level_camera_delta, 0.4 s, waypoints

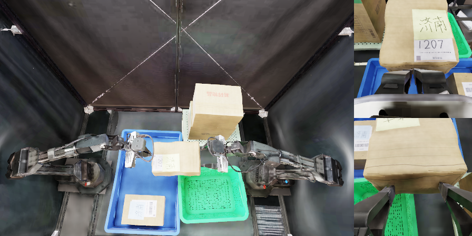R 131 827 208, -77 64 1, 2 1 100, 64. L -111 844 223, 74 67 -4, -4 -1 -100, 0. Camera 1139, 2 90 44, 100 -2 0

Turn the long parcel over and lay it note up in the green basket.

R503506498501501499500 L521498492500499499500
